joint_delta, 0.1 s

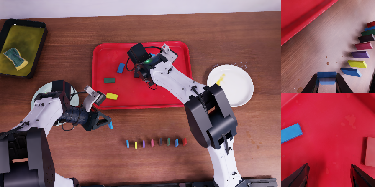R joints 31 128 97 -44 31 70, 452 -69 53, 45 -32 -83, -65 -76 -6, 45. L joints 4 97 50 -48 49 41, 254 141 73, 0 -76 -65, -56 -54 63, 19. Camera 27 28 902, 36 -1 -93, -4 -100 0

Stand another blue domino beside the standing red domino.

R521554600482552478501 L507449450518541667494
